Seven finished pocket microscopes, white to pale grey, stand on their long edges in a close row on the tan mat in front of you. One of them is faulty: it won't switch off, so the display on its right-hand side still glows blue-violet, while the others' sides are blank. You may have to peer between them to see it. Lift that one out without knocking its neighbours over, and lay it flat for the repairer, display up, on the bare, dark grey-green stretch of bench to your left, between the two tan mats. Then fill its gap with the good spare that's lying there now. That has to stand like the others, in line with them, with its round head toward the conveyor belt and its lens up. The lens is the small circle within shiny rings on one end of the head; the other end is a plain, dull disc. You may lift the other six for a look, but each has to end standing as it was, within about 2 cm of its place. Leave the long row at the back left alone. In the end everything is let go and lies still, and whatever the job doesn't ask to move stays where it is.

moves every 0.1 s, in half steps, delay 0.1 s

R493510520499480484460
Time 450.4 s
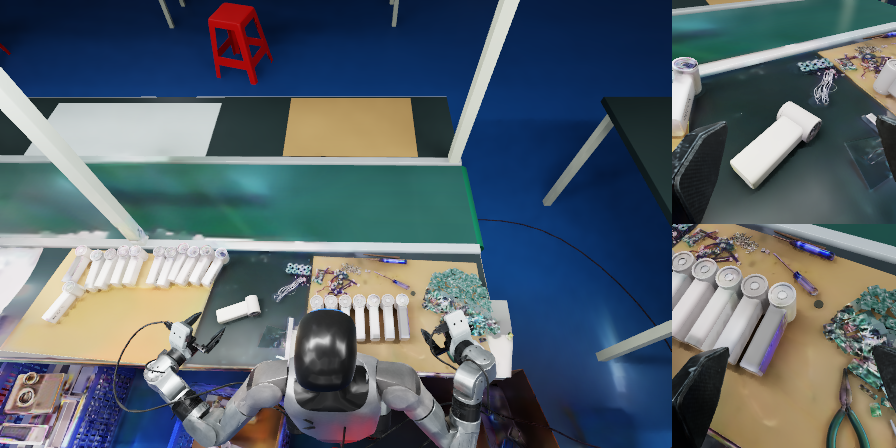C557 R564744331467559574592503539083e566736265 L413747336550525583586496450082e426741269

R485520539498462468460
R479530551499448456466
R472534552499444452485
R471536550499442450495
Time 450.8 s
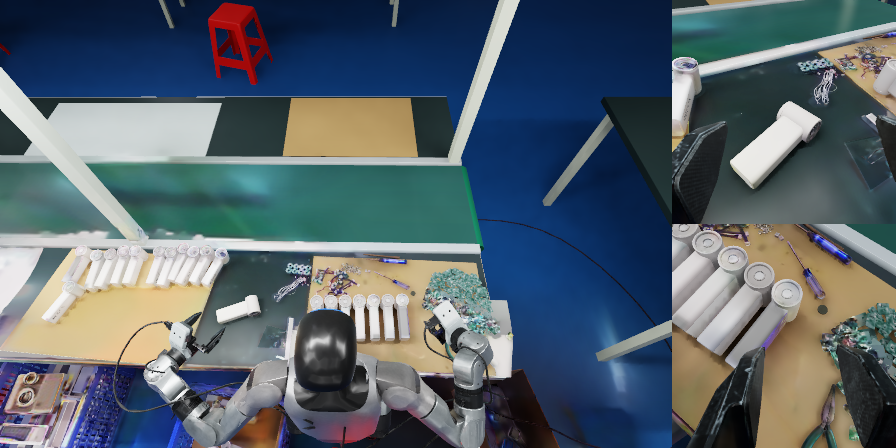C557 R561748338462568563577485562036e571732270 L413747336550525583586496450082e426741269

R471536548499442450500
R473534542503444450500
R473532538505444450500
R474530534505442450500
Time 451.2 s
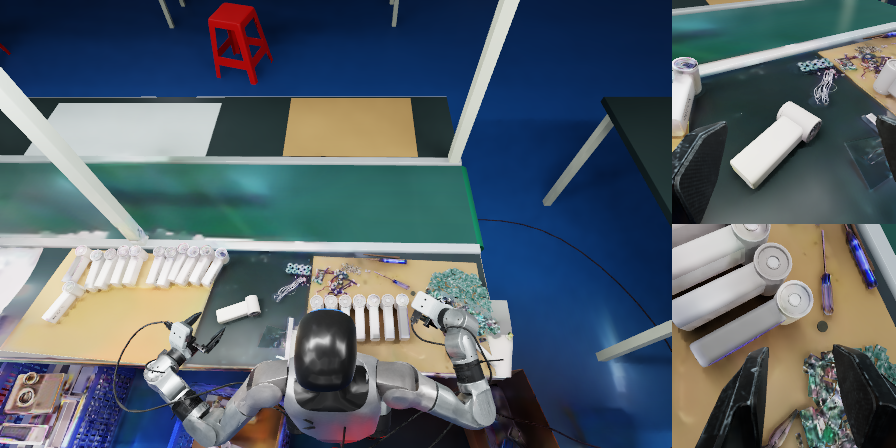C557 R556753346464578552547467582035e576726279 L413747336550525583586496450082e426741269

R474526530507442450500
R476526522507442452500
R479524519509442454500
R481520515509440454500
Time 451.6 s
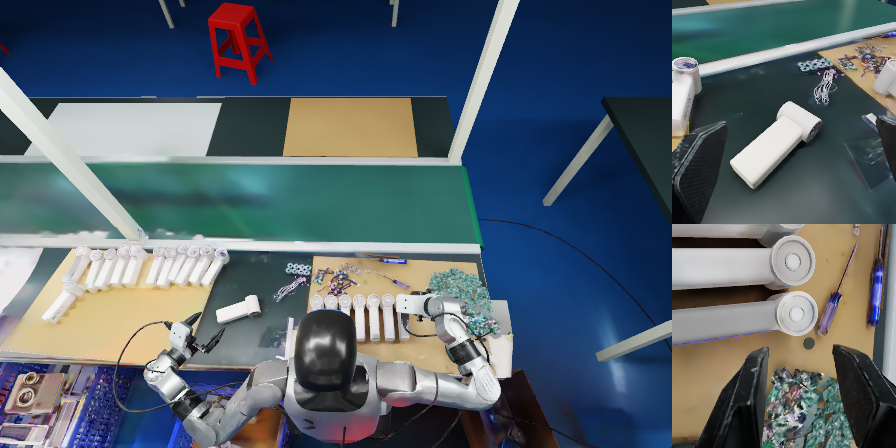C557 R551757351473586542498456590035e578720289 L413747336550525583586496450082e426741269

R483520513509438456500
R485520507507436458500
R488520505503434460500
R492518501499432460500
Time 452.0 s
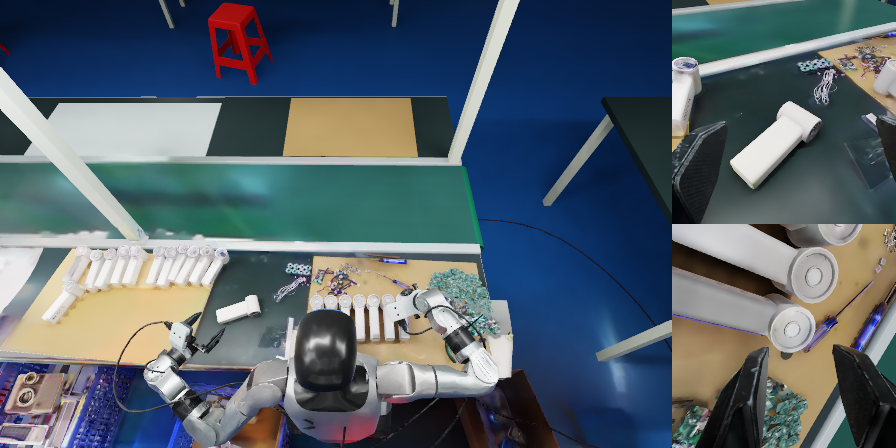C557 R547761354479591537454458578035e578718296 L413747336550525583586496450082e426741269

R494516502497432462500
R498516496492432465500
R500514496488430467500
R505510492484430469500
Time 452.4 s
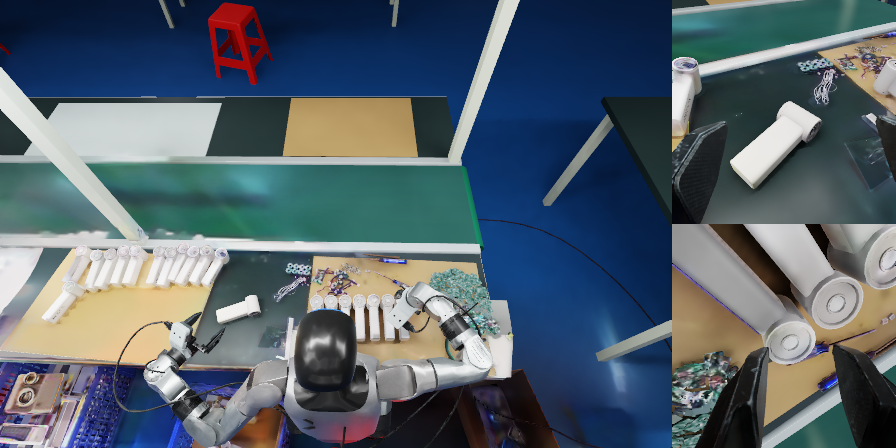C557 R546763354485595526419473552035e576719304 L413747336550525583586496450082e426741269

R507508490482432471500
R511506485478434472500
R511506483476436476500e476478553
R507502482477448484500e481472541
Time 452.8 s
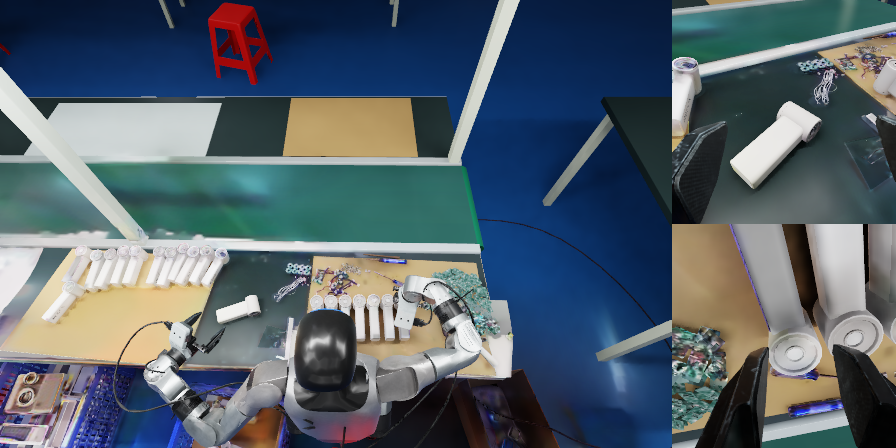C557 R546765352495599510401493516035e573719312 L413747336550525583586496450082e426741269

R509502481479462491500
R503502486486480497500
R498496498496490502500
R494492504
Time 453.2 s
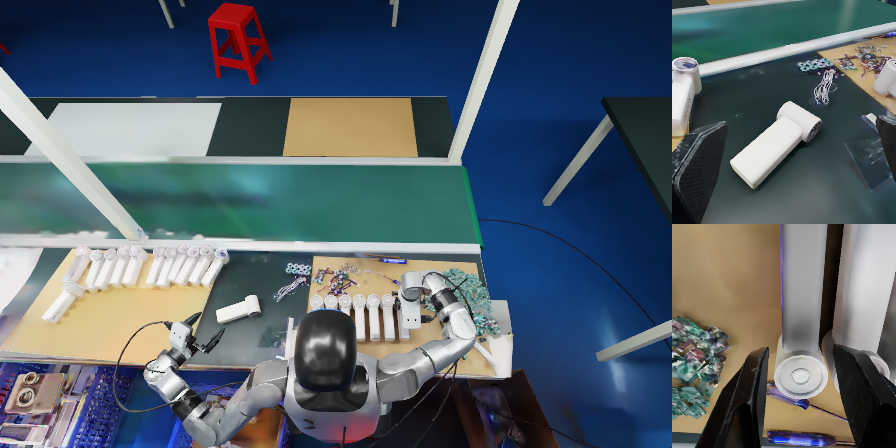C557 R548766349499600499400499500035e570717317 L413747336550525583586496450082e426741269

R491490507
R491490507
R493490508
R493490508
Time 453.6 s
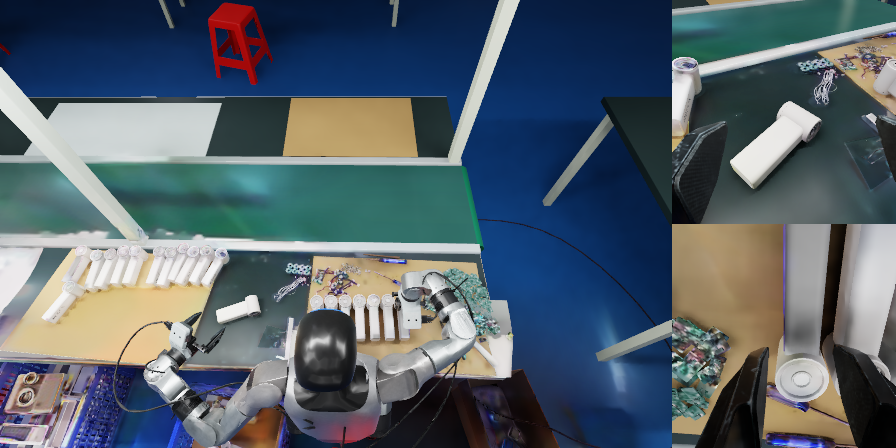C557 R548766349499600499400499499035e570717317 L413747336550525583586496450082e426741269

R496492506
R498496504
hold
hold
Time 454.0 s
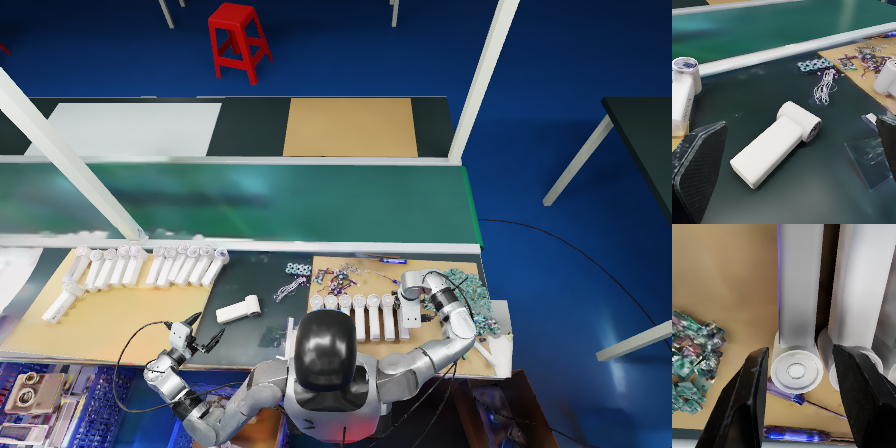C557 R547765350498600500400498499035e570717317 L413747336550525583586496450082e426741269

hold
R500520494
R501540490502502500500
R505550490
R502544498
R502538502e498510500
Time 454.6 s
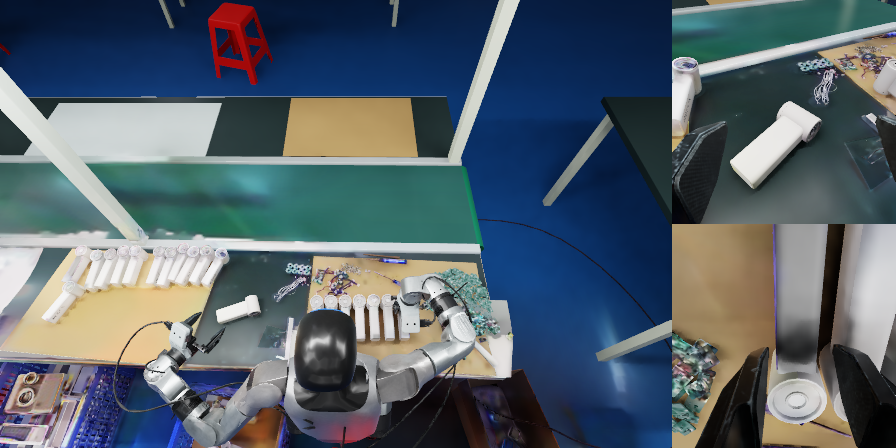C557 R547772348497600500400497499035e571720316 L413747336550525583586496450082e426741269

R504536502e498508502
R508526499
R508518499
R506512496
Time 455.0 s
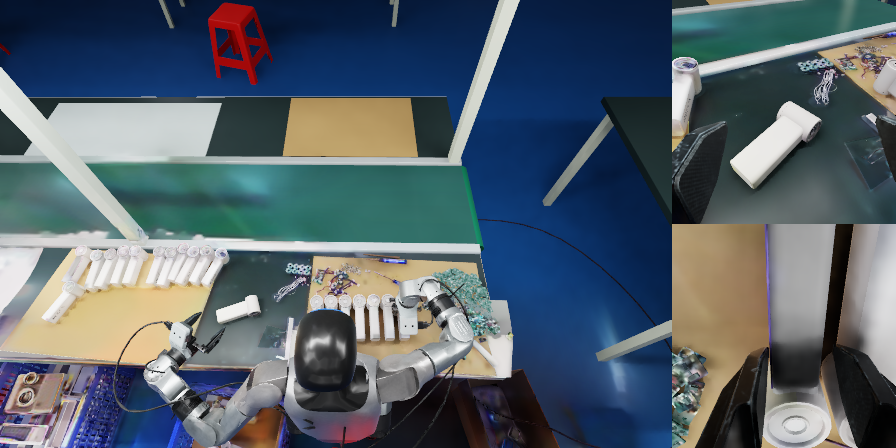C557 R547776349497600502400497500035e570722316 L413747336550525583586496450082e426741269

R506510494
R504504494498500498465
R504502494498500498465
R502502496498500498475
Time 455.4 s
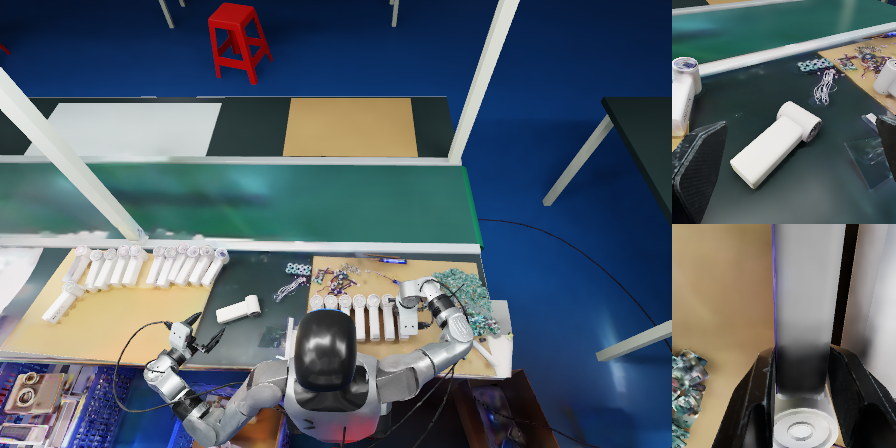C557 R547777349497600502400497500026e570722316 L413747336550525583586496450082e426741269

R502502496498500498475
R502500496500500498475
R502500496
R502502496
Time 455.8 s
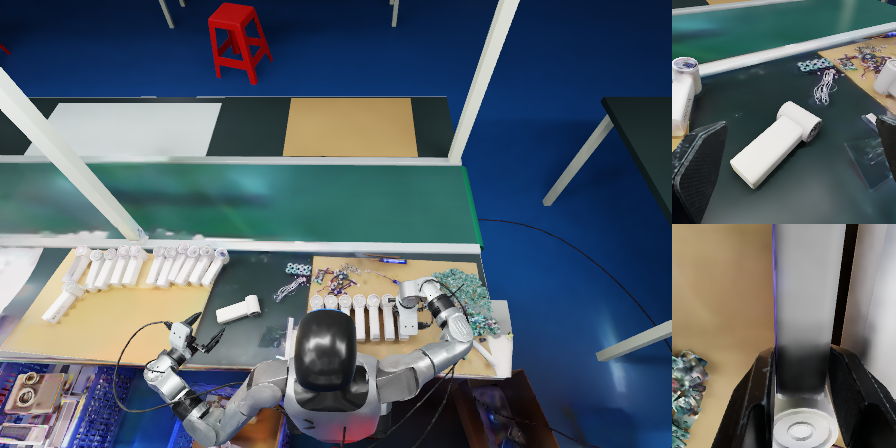C557 R547777349497600502400498499027e570722316 L413747336550525583586496450082e426741268

R504502498
R504502498
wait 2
R502480500 L513496515503500516485
R502458500 L526494530506502532485
R496442500 L541490543511506549492
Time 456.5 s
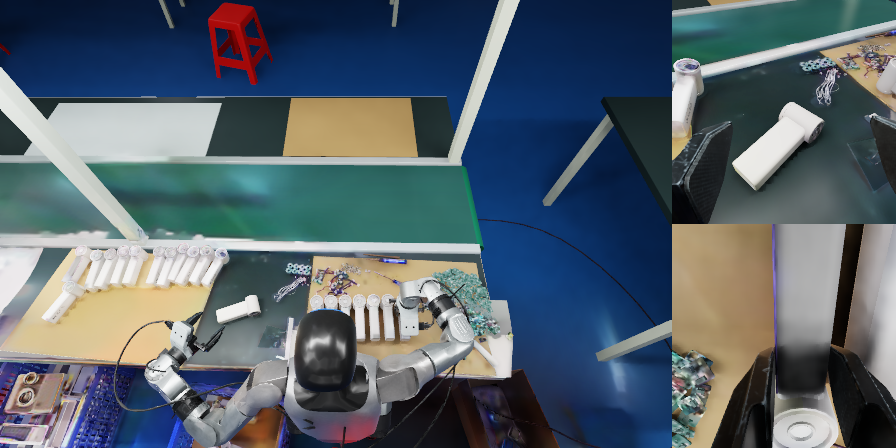C557 R549774349500600502400500500027e571720315 L414747338548527584586504450069e426742268

R490438499 L545490547512508555500
R490430497 L549488549514508557500e498496498
R490422497 L549488547516508557500e496494500
R458428503495518520490e498446504 L549490543516512557500
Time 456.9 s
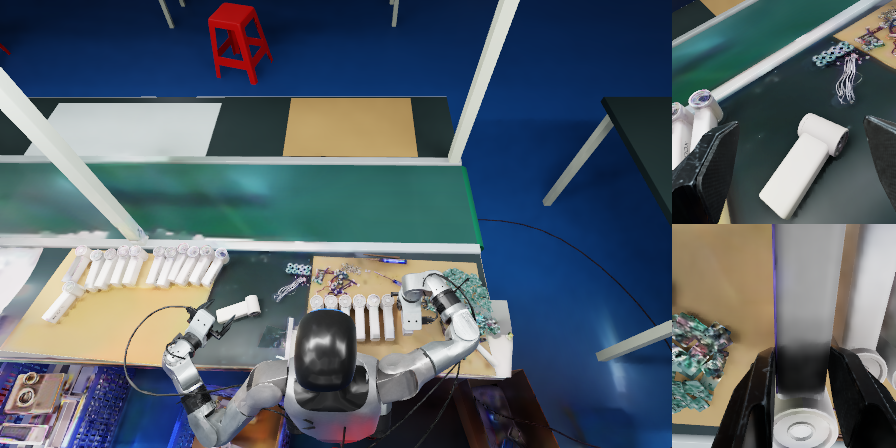C557 R548761349500600503400500500027e571713316 L422745346540536584578535448068e426742269

R427438509492538536490e494456506 L547490541518512557500
R401462517487556545490 L546490539520512557500
R386480521483564547490 L548490535522514556500
R376486532481568543490 L546490533522516556500
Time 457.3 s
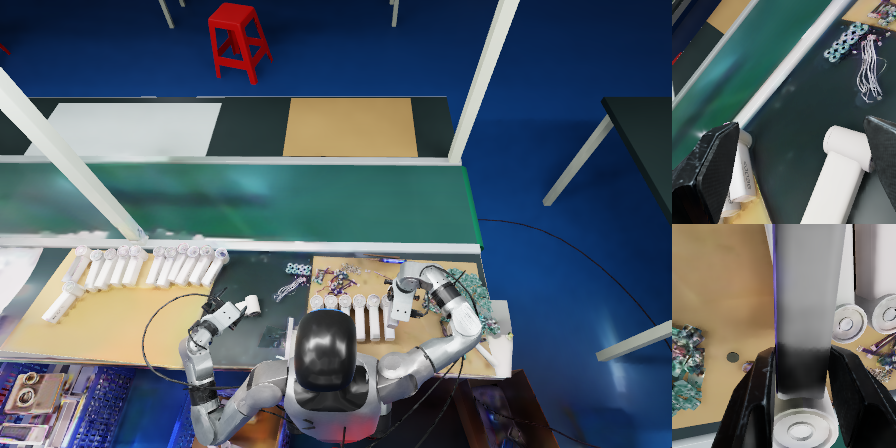C557 R534754352479598500406480528027e569708318 L430744353534539586557564449068e426742270

R371484538479570539490 L544492529524518554500
R371484542476574532490 L544494525526518554500
R371484542472574526490 L545494521527520552500
R371484542467574518490 L545494519527520552500
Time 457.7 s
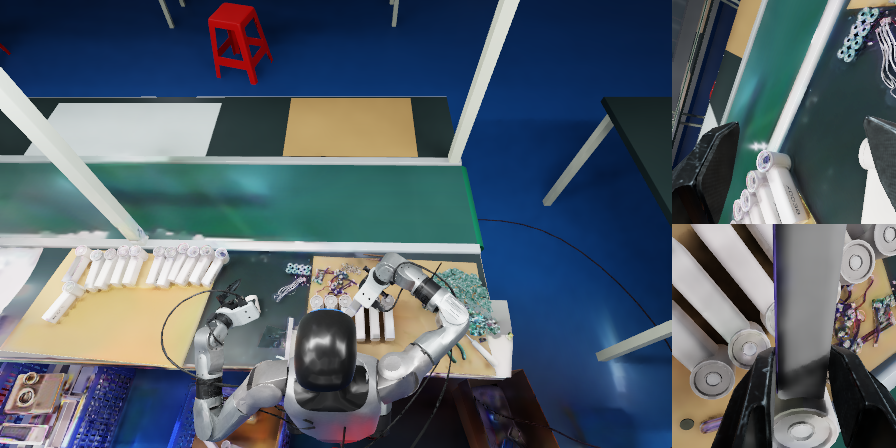C557 R511752358460592499431470566027e562710326 L437743357531536588528585455068e425742272

R375484542463574514490 L543494517529522550500
R381482540461578507490 L543494511529522548500
R387482539462578503490 L544494507529524548500
R392478531464574502490 L546494505531526548500
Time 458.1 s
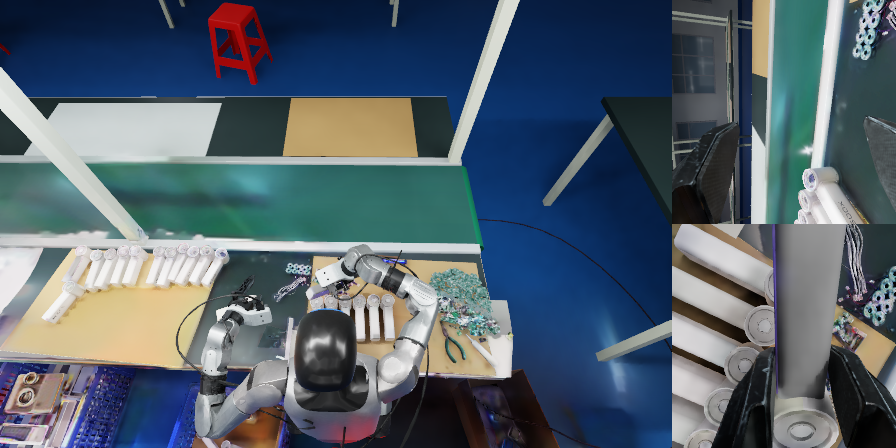C557 R488751363455589496466487593027e544710336 L444743359532531590497595469068e425742273

R398476529466572502490 L546494503531526548500
R418476523472564500490 L542494499527524542500
R431480517476554500490 L536494498524522538500
R455484513484540499490 L528496498518518529500
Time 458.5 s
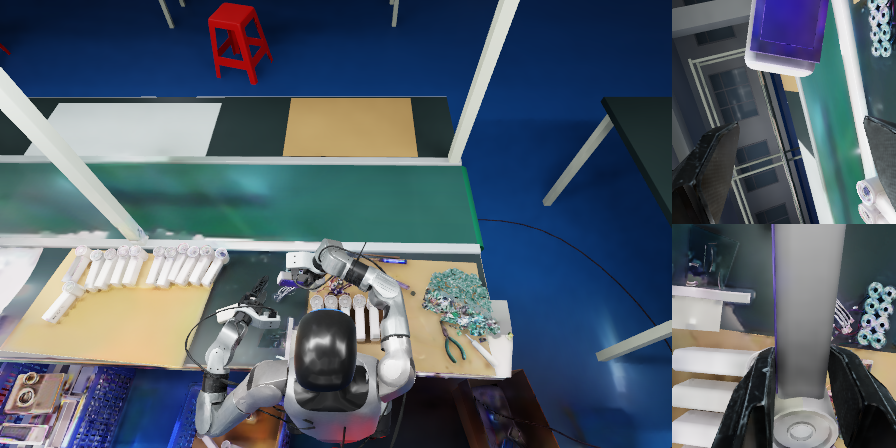C557 R471748365454589496503506600027e525708339 L450742359537525589468594487068e424743274

R469488510490530499490 L524496498515514521500
R485490509498516500490 L516496499509508511500
R492492505502506500490 L510496501506504504500
R496490504 L506498500
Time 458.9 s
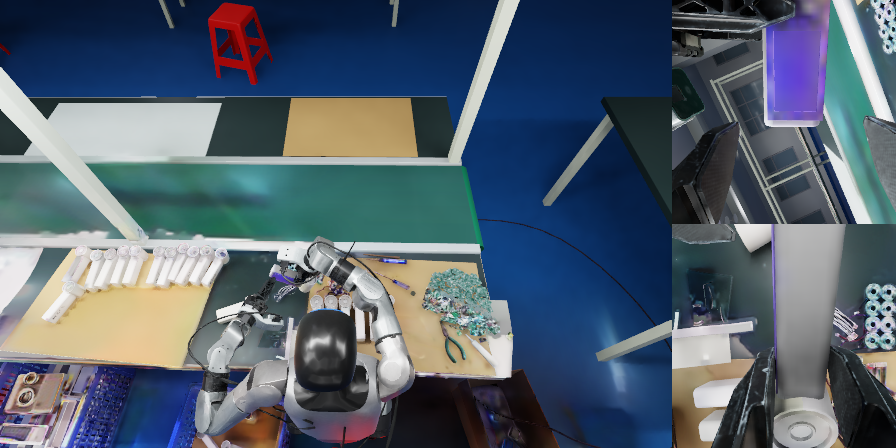C557 R468748366453588498517511598027e517707337 L452742359540524589459591494068e424743275

R494490502 L504498500
R494492502 L504498500
R494490502 L504498500
R496494500
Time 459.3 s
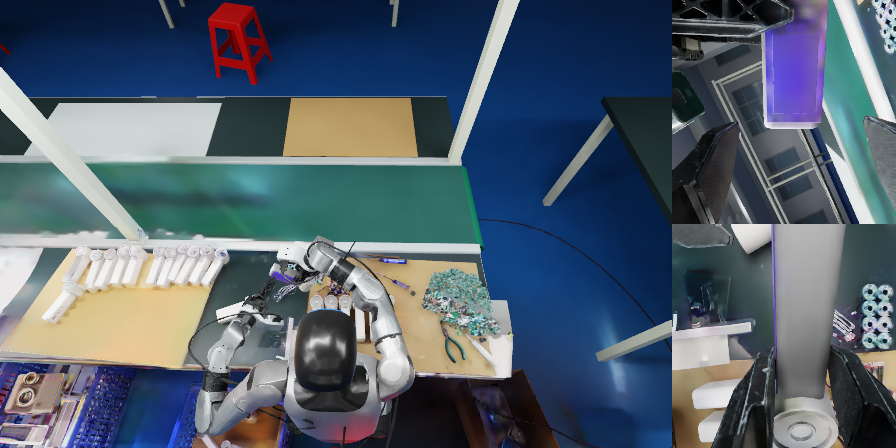C557 R468747367453588498516511598027e517707337 L452742359540523589459591495068e424743275

R498496500
hold
hold
hold
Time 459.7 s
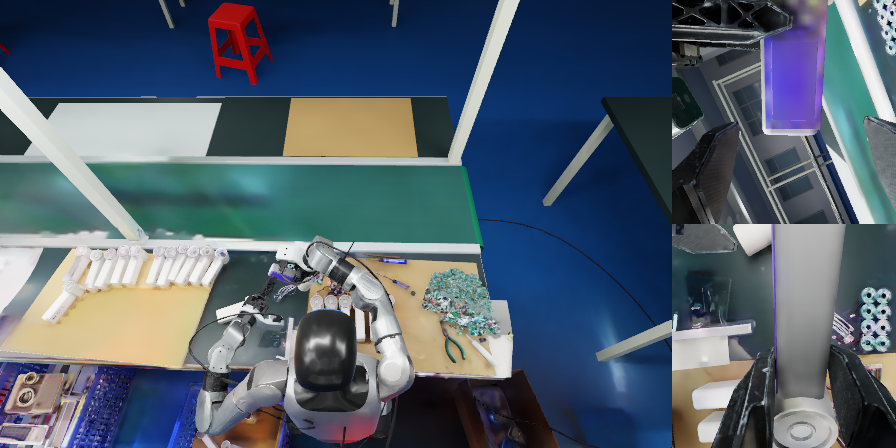C557 R467747366453588499516510598027e517706337 L453742359540523589459591495068e424744276

hold
L513502515
L524504530
L526510538
L521518540496498502500
L512520533494498504500
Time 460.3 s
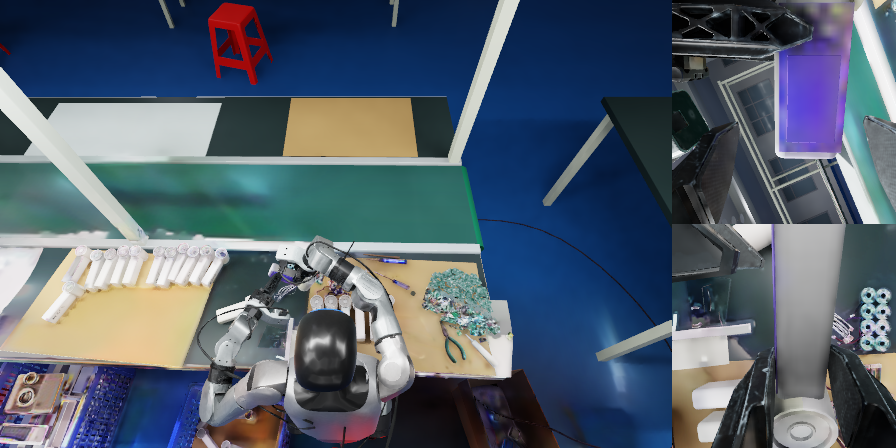C557 R467747366454589499516510598027e517706337 L458741365541521589460591497068e424746281

L506518524494498504500
L501514514
L499508510
L498504506
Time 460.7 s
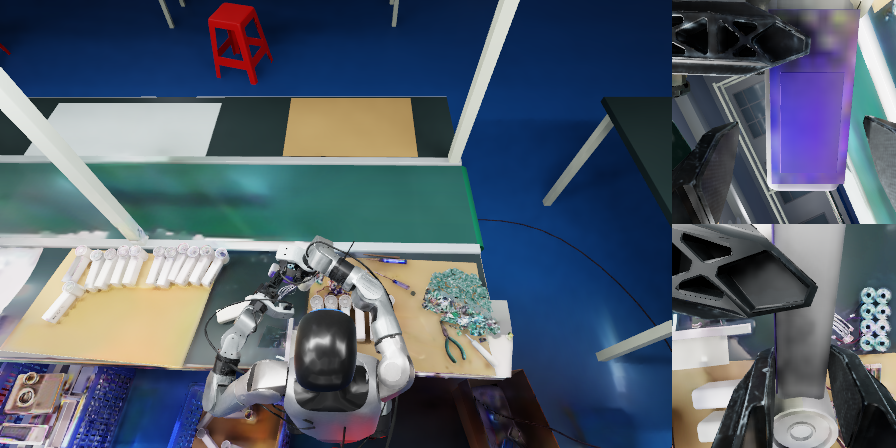C557 R467747366454589499516510598027e517706337 L459744368541523588459591495068e425747285

L498502504
L496502502500498502460
L496500502500498502460
L496500502500500500460
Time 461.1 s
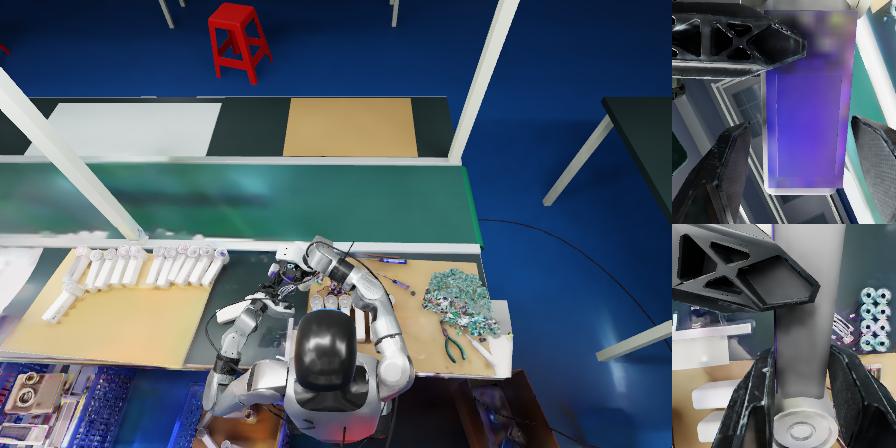C557 R467747366453589499516510598027e517706337 L459744368540524588459591494043e425747286

L498500502500500500460
L498500502500500500460
L498500500500500500460
hold
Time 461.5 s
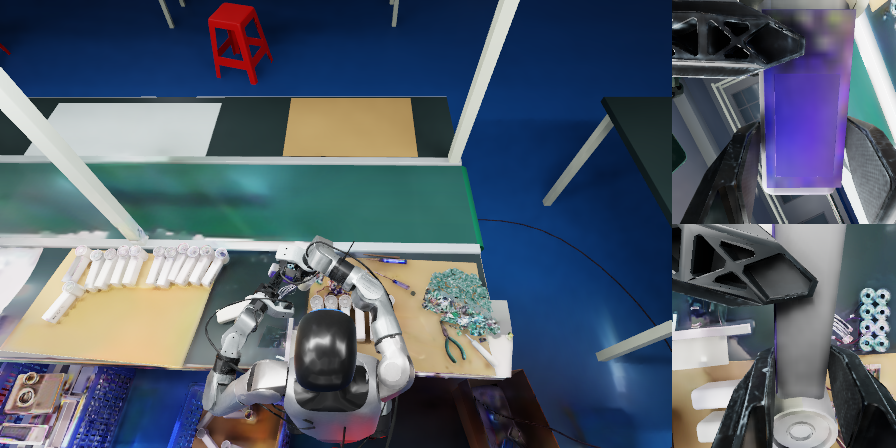C557 R467746366453589499515509598027e517706337 L459744369541524588458591495043e425747286

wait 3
R500500500498500500521
R500500500498500500521
R500502500500502500517
R500506498 L504494500
R498504498 L504494500
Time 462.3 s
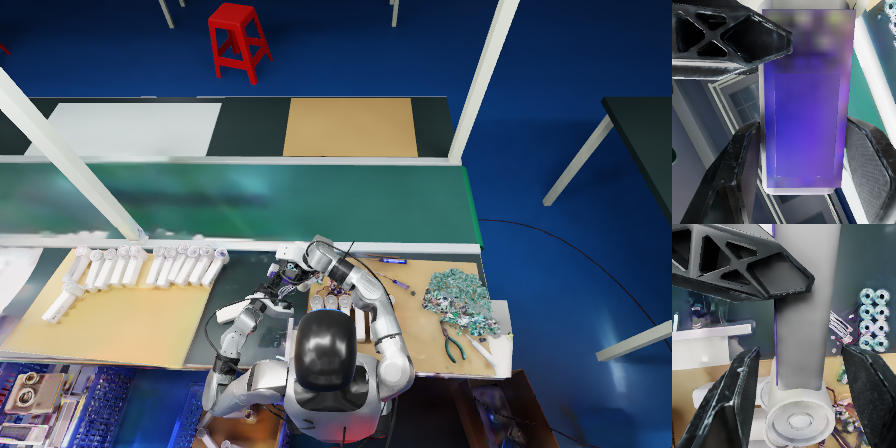C557 R467746366454589499515509598046e517706337 L458745369540525588458591493043e425747286

L504494500
L504494500
R512478499 L490516499498502500490
R524456500 L474540498494504500490
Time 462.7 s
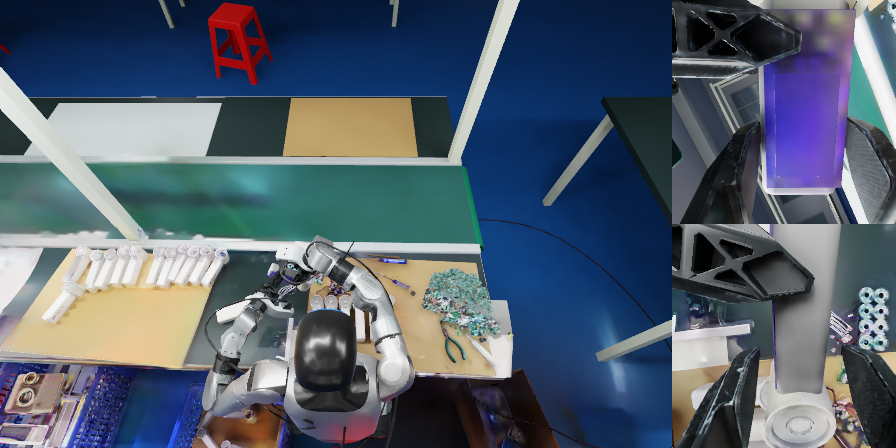C557 R468746367453588499517509598046e518705337 L458744369541524588459591495043e423745286

R528448496504492500500 L448560495472514502490
R524456494510484499500 L434562494454524501490
R515476493508486499500 L425550481436528498490
R502490494504492498500 L422540473428524493490
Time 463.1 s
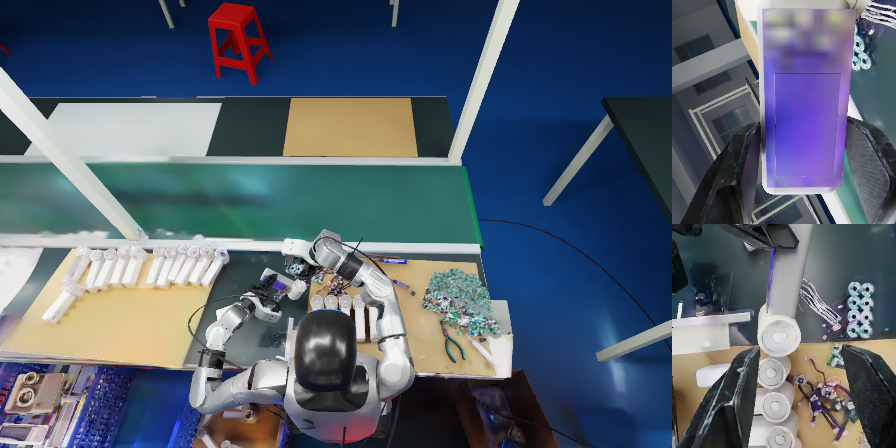C557 R473738367453588500512506599046e522702338 L448755367549545574453586479043e418735289

R498496496 L417534450422512495490
R500496500 L410530436420500497490
R498496498 L411526420420484499490
R500496500 L414516414424474499490
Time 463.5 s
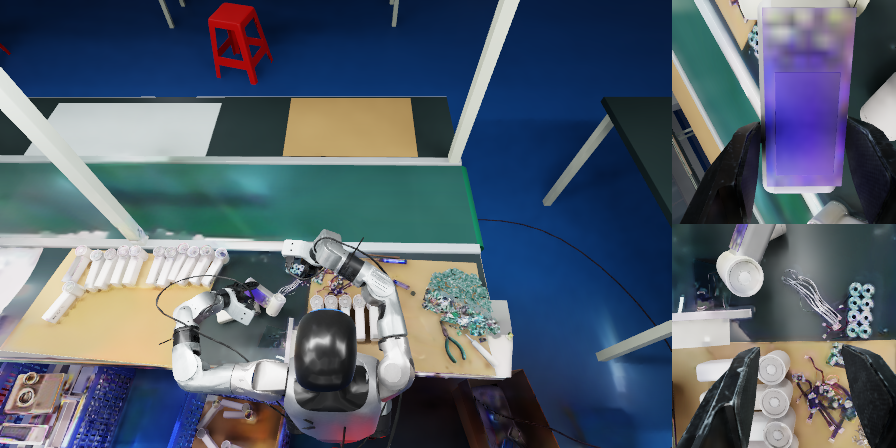C557 R473738367454589500511506599046e523702338 L433759357551574544450567445043e414719296

L418516406426464501490
L424506413432458501490
L429504417436450504490
L433502421442446504490
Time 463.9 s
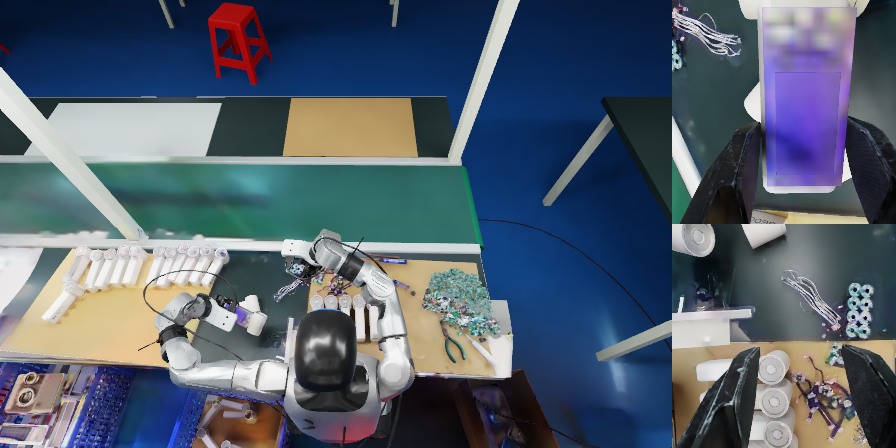C557 R473738367454589500510505599046e523701338 L421762340542589516465533412043e415709297

L439512422446446504490
L445522426452446503490
L457546449468460504490
L468566470482476505490
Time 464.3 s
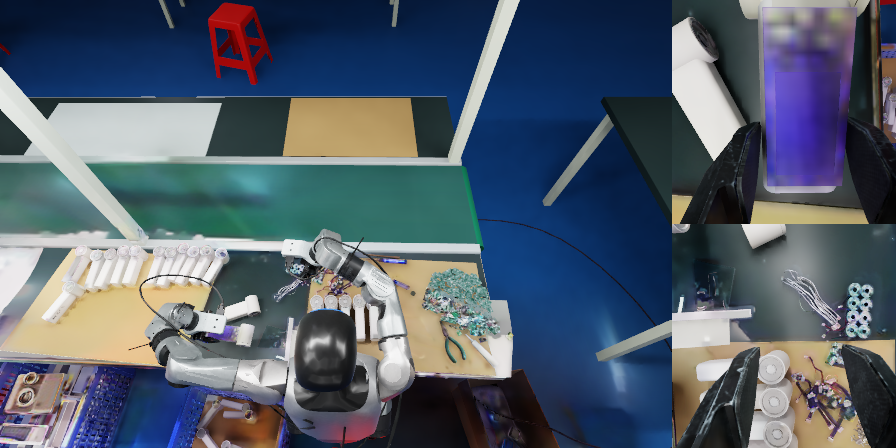C557 R473738367454589500511505599046e523701338 L413766328539592501493503400043e415707296

L477568486492492505490
L477558490493498510490
L477542490493498510490
L479534489493498508490
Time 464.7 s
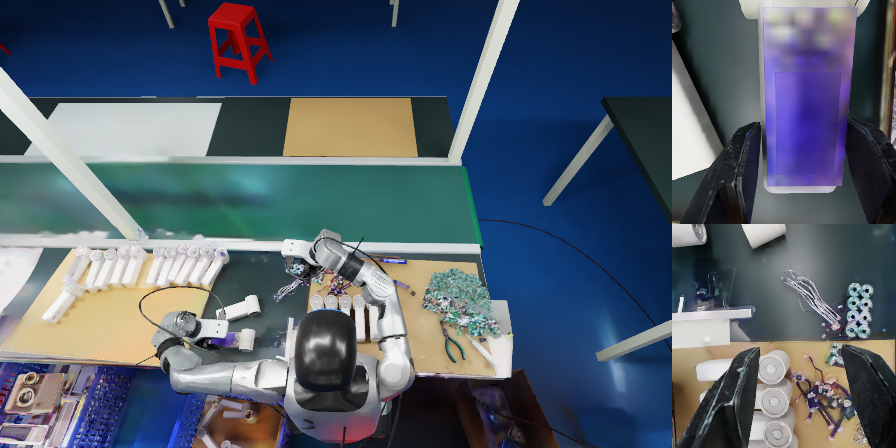C557 R473738367454589500511505599046e523701338 L413778327539592500496502400043e414716295

L483524491496498506490
L485518489496498506490
L487510489496498506490
L489504491
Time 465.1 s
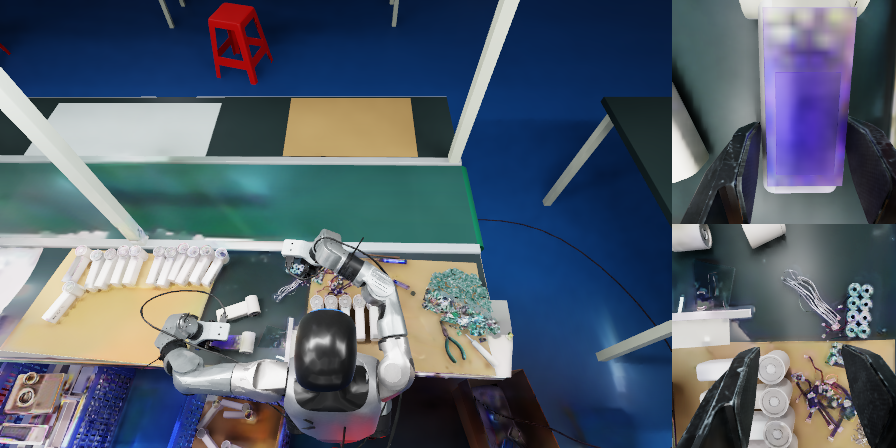C557 R473738367454589500511505599046e523701338 L412781327538592499496501400043e414719295

L489502491496498504515
L489500491496498504515
L489500491496500504513
L489502489
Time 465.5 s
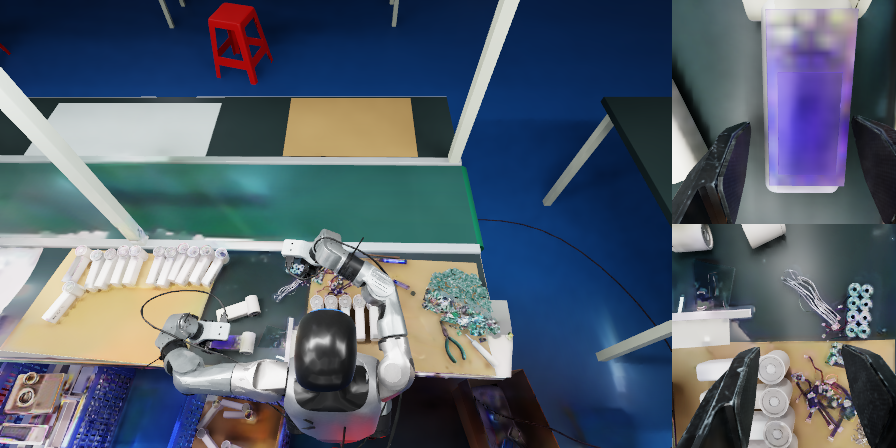C557 R473738367454589500511505599046e523701338 L412781327538593500497501400057e414719295

L491500489
L496500494
L498500496
hold
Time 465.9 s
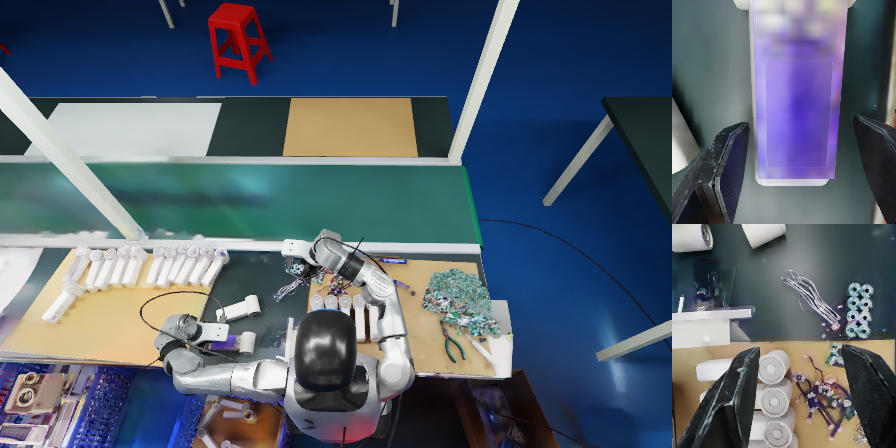C557 R473738367454589500511505599046e523701338 L411781326537593498497499400057e414719295

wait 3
L498470500
L498442500
L505424516510490495511
L512422535519480487511
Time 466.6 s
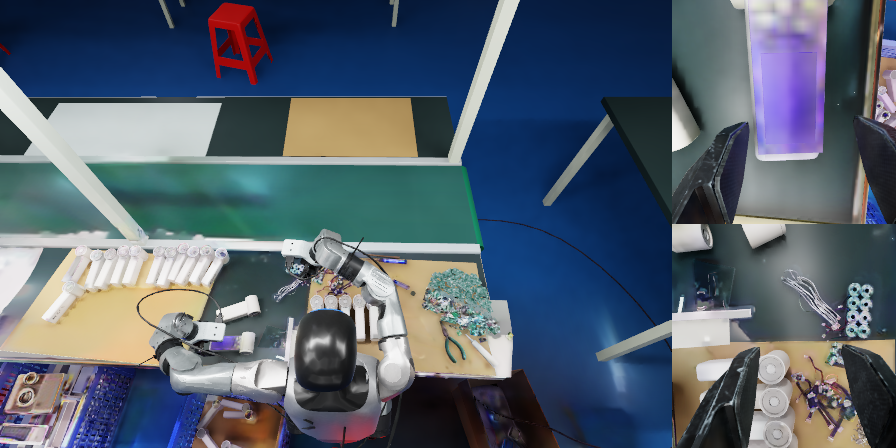C557 R473738367454589500511505599046e523701338 L409774325534594497498497400062e414714295

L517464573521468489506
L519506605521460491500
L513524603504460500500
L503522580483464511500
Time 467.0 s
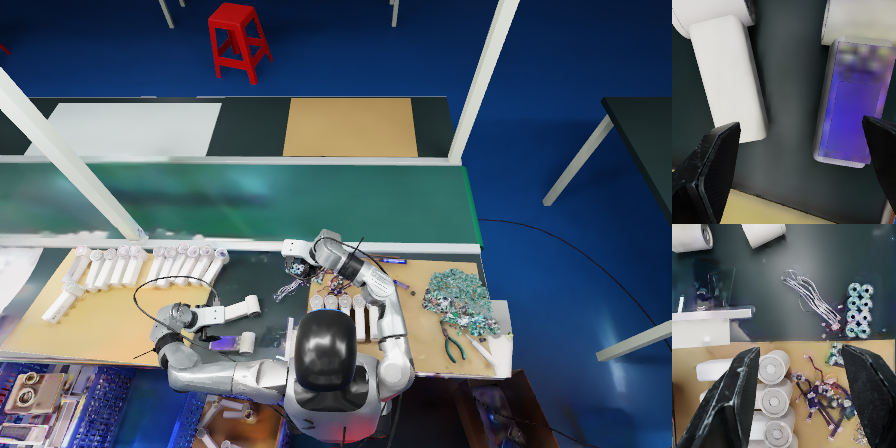C557 R473738367454589500511505599046e523701338 L412769339539591515516509402067e414712296

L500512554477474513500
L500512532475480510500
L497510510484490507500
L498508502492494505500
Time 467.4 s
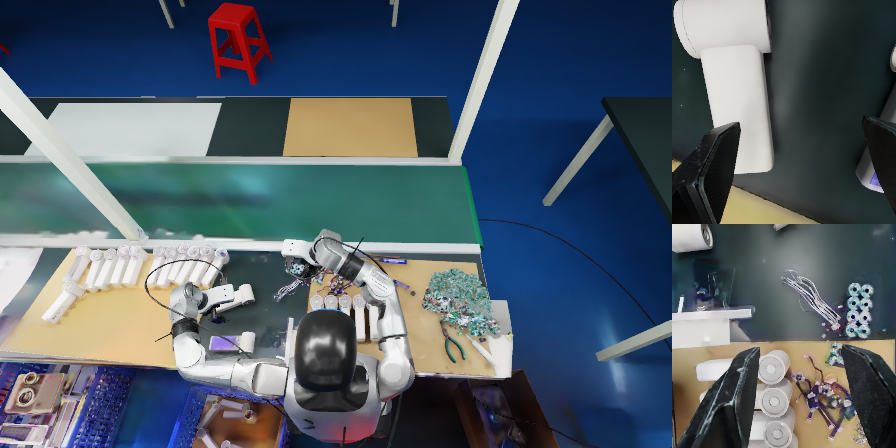C557 R473738367454589500511505599046e523701338 L413771350533594512529501404067e415719302

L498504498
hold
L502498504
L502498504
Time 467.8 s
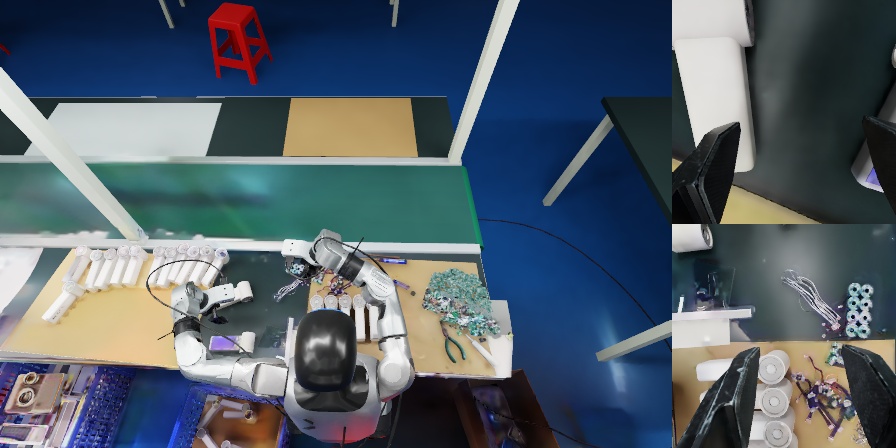C557 R473738367454589500511505599046e523701338 L412772349531595509532498405067e415720303

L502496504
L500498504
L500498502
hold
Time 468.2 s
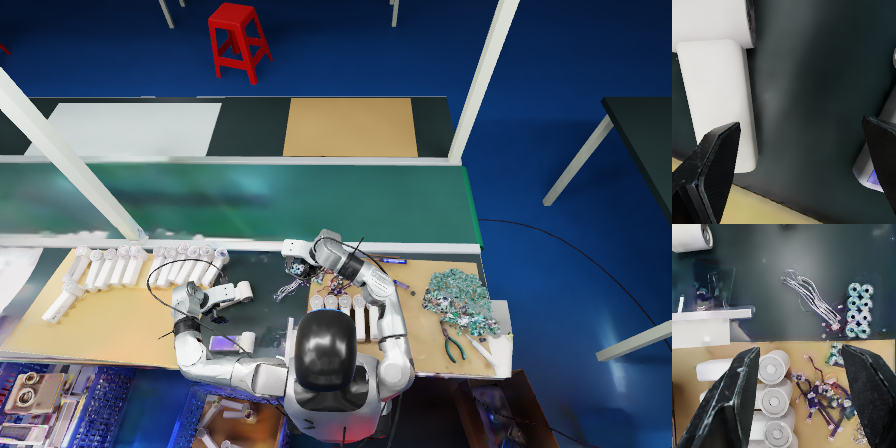C557 R473738367454589500511505599046e523701338 L412772350530595510532499405067e415720303

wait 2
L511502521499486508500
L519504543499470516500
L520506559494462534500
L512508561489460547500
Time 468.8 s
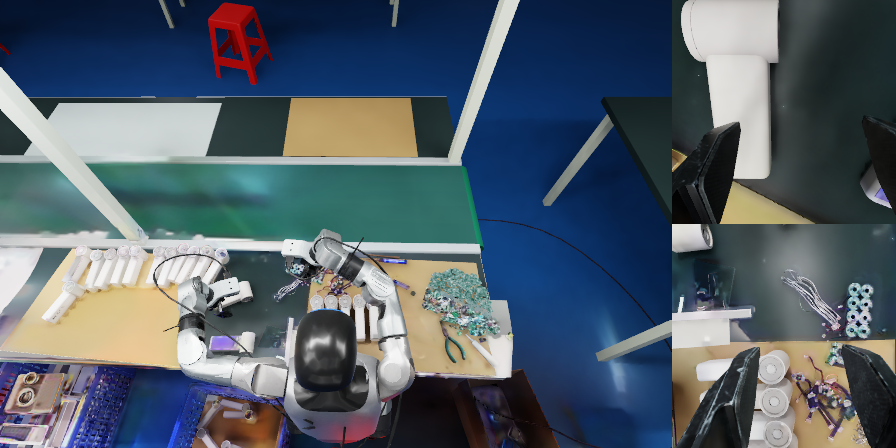C557 R473738367454589500511505599046e523701338 L416771357522597514544503410067e416720306

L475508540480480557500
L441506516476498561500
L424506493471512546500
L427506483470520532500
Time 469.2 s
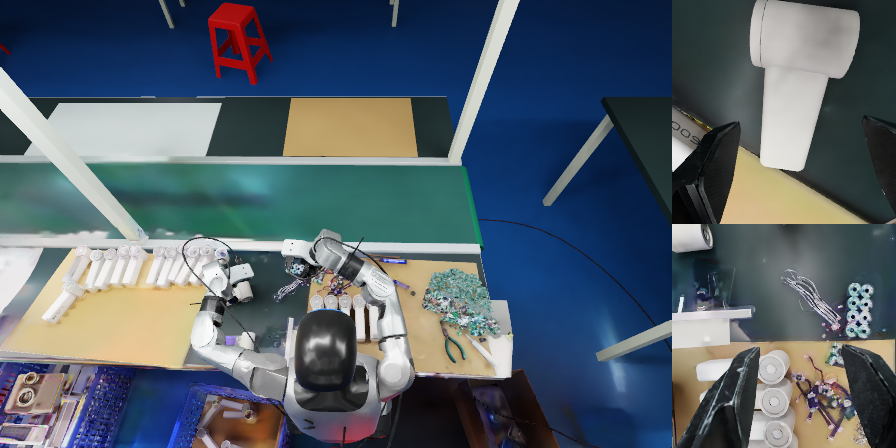C557 R473738367454589500511505599046e523701338 L410772363491599504546508412067e420722316

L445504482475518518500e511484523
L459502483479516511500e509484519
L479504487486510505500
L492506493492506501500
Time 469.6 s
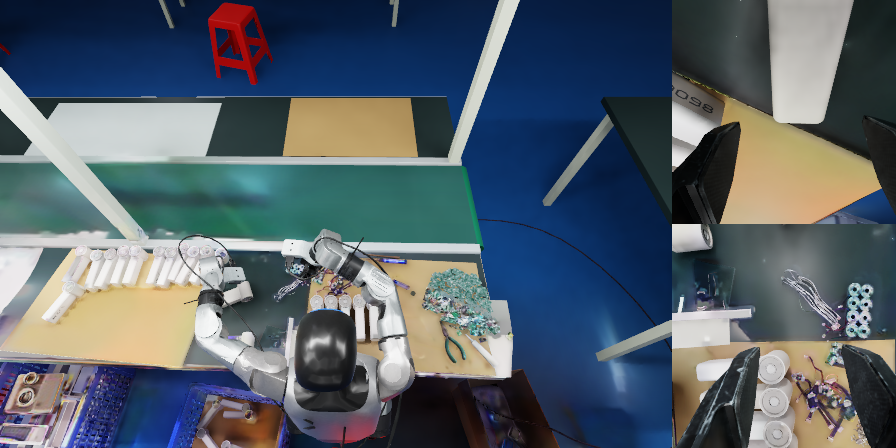C557 R473738367454589500511505599046e523701338 L402772360482598493538500408067e422720319

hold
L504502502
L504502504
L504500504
